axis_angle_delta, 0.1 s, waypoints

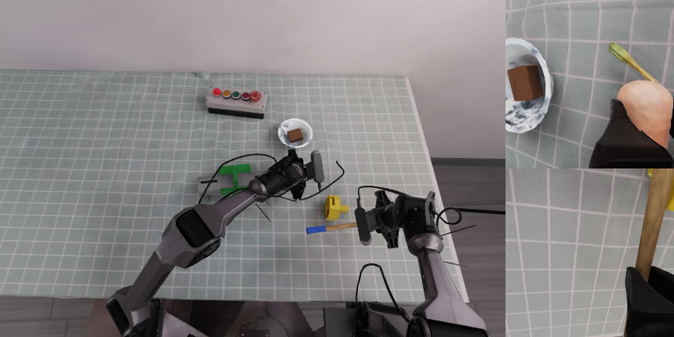R 234 -329 106, 17 -6 -98, 98 14 16, 11. L 397 -131 50, 39 -26 -88, -92 -11 -38, 37. Camera 7 4 917, 42 0 -91, 2 -100 0

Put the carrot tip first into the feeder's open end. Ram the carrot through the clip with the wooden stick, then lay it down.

right position: -0.1 0.0 0.0; rotation: -0.86 -0.42 -0.28 0.3; gripper: 0.0
left position: -0.1 1.3 -0.5; rotation: 0.90 0.17 0.40 2.4; gripper: 0.0
